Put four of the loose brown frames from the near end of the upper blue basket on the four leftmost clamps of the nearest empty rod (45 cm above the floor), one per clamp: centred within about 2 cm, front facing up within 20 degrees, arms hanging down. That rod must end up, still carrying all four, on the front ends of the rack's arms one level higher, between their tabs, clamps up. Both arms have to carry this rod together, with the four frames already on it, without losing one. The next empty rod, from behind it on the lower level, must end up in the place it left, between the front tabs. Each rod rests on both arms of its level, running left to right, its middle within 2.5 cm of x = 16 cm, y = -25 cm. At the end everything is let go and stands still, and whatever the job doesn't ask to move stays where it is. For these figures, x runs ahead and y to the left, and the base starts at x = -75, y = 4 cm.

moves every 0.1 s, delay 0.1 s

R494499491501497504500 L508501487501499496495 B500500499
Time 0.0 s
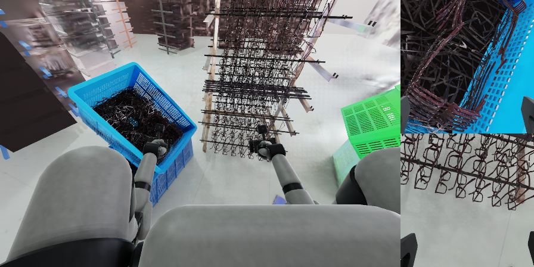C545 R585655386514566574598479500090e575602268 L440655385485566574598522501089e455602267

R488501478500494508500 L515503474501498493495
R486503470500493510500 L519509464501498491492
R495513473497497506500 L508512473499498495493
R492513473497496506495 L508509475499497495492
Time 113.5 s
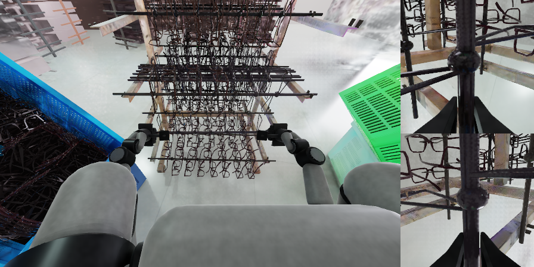C545 R586625378485560579500420560013e581606251 L446626376514561578501579438013e454605249

R500507500 L499508499
R500507500 L500508499
R500507500 L501508500
R500507500 L500509500
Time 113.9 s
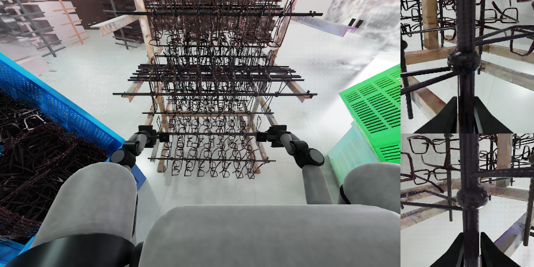C545 R586627378484560579500420560013e581606251 L445628376514561578501579438013e454605249

R500507500 L500509499
R500507501 L501510499
R500500500 L500500500500500500500
R500500500500500500500 L500500500
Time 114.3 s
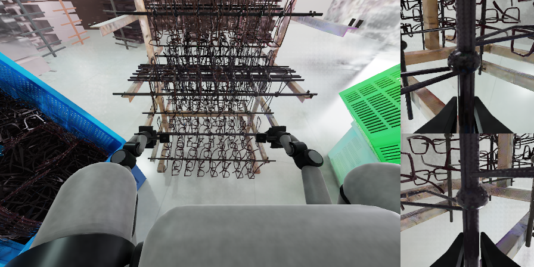C545 R586628378484559579500420560013e581606251 L445629376514560579501579439013e454605249

hold
R501502500
R501502500499500500522 L499502499500500500521
R501502500499500500522 L499502499500500500521
R499501500500500500514 L501502500499500500514
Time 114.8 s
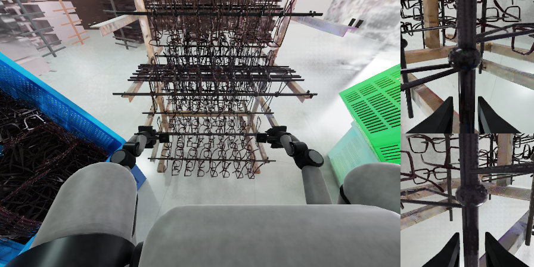C545 R587628378484559579500420559026e581606251 L444629376513560579501580439025e454605249

R498501500 L504502500
R498502500 L503502500
R498503500 L503502500
L502501500
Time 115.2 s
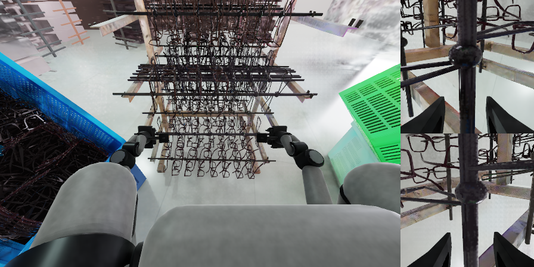C545 R587628378485559579500420559034e581606250 L444629376513560579501580439032e454605248

R498490485 L501490485
R499479471 L500479470
R502475462 L496477462
R501481460 L497483460
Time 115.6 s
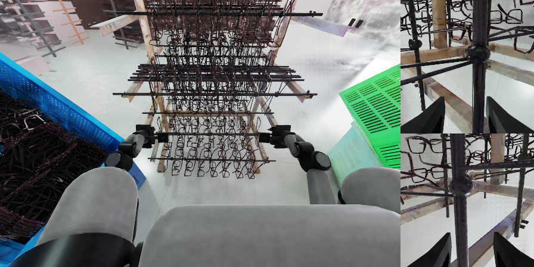C545 R586621371484558580499419558034e580606245 L446621370514559580500581441032e455606243

R500481460 L499482461
R500480461 L498480462
R500490476 L498491477
R499502490 L500501491
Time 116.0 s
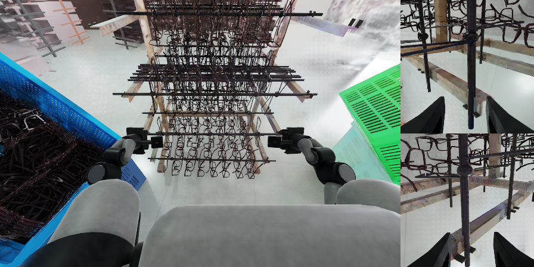C545 R587611357485558580499419558034e578607234 L445612356513559580500580440032e457606231

R499506497 L499506498
R499505498 L499505499
R499504498 L499504499
R499504498 L499504499
R499504499 L500504499
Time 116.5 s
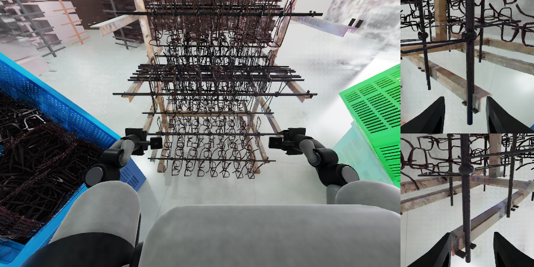C545 R587611356485558580499419559034e578607232 L445612355513559579500580440032e457606230

R499503500 L500504499
R500502500 L500503499
R501502499
hold
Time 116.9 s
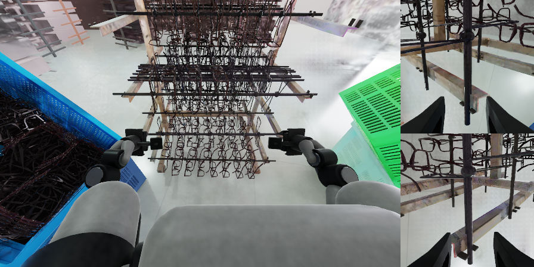C545 R587611356484559580499419559034e578607232 L445612354513560579501580440032e458606230

hold
hold
hold
hold
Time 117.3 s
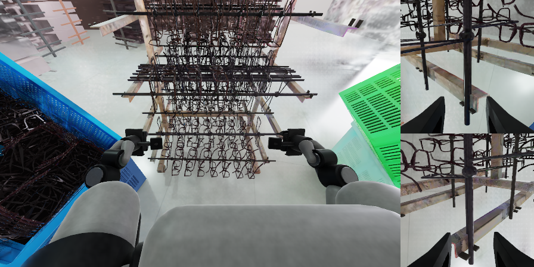C545 R587611356484559579499419559034e578607232 L445612354513560579501580440032e458606230

hold
hold
hold
hold
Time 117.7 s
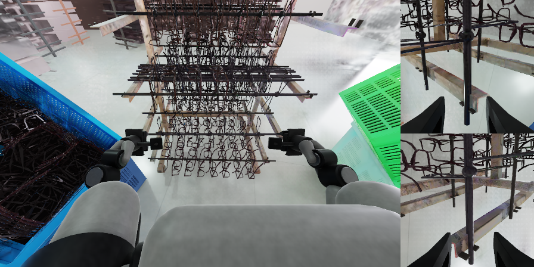C545 R587611356484559579499419559034e578607232 L445612354513560579501580440032e458606230

hold
hold
hold
hold
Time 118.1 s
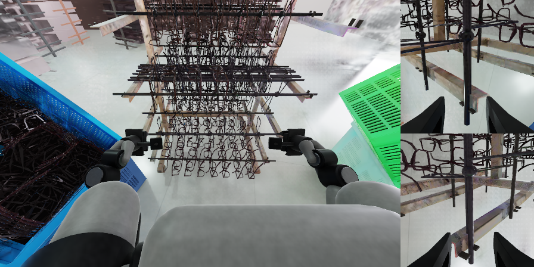C545 R587611356484559579499419559034e578607232 L445612354513560579501580440032e458606230

done
